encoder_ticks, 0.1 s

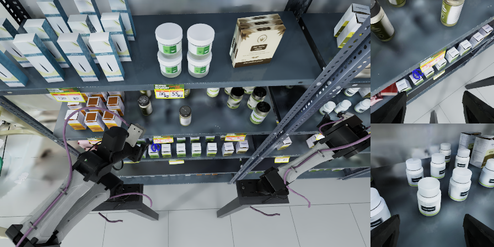R joints -65 119 42 62 -38 -9, 290 -684 86, 88 -43 -20, -44 -90 0, 62. L joints -35 29 30 -45 0 0, 171 193 158, 59 -40 -70, -56 -83 0, 57. Camera -158 25 905, 48 -2 -88, -4 -100 0
1314,3408,2527,2758,1619,1941,62,1653,2381,2393,1532,2044,2046,57

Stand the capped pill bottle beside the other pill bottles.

1308,3391,2522,2701,1606,1918,63,1652,2375,2401,1542,2042,2038,57
